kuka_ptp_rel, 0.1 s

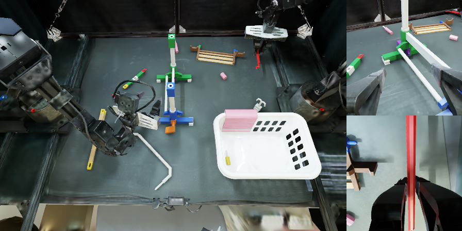R joints -64 1 40 0 48 35, 257 -334 42, 2 1 -100, -15 -99 -1, 5. L joints -34 29 28 76 89 -150, -2 86 105, 91 -39 -13, -39 -92 4, 59. Camera -399 -5 674, 50 2 -87, 1 -100 -2

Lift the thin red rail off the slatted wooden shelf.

R: PTP_REL {A1 0.04, A2 0.47, A3 0.12, A4 0.07, A5 -0.50, A6 0.53}
R: GRIP(0.0)
